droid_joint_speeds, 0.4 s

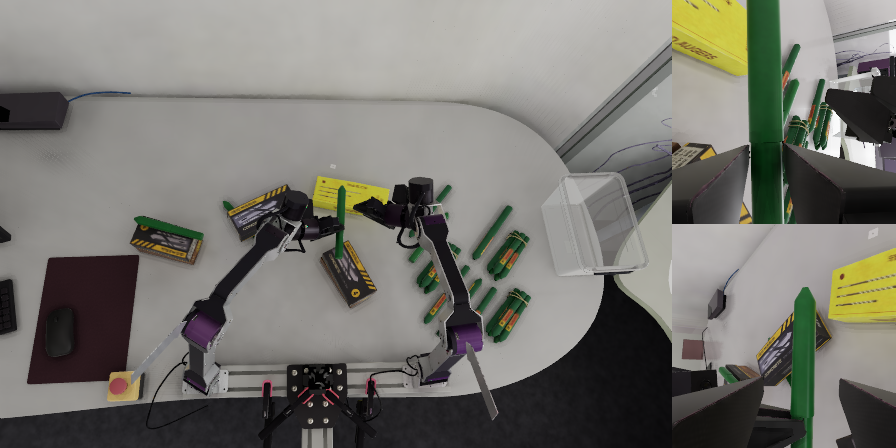R joints 7 101 79 -29 -43 36, 416 -119 213, 35 73 -58, -4 -61 -79, 48. L joints -32 111 83 -17 34 -49, 381 -58 174, 22 -78 -59, -4 -61 79, 21. Camera -7 14 1301, 33 -6 -94, -2 -100 5

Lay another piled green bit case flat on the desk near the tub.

[0.07, 0.10, 0.03, 0.09, 0.03, 0.09, 0.46, 0.00, 0.00, 0.00, 0.00, 0.00, 0.00, 1.00]
